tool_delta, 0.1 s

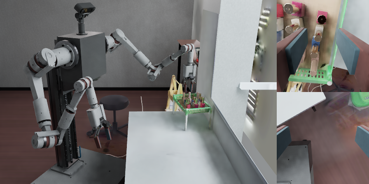R -164 697 1173, 22 97 -11, -46 0 -89, 78. L 362 678 1894, 0 100 0, -96 0 -29, 37. Base. Camera 943, 0 34 94, 100 0 0

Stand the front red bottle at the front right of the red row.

R500500500500500500500 L502492499500500510501 B500500500
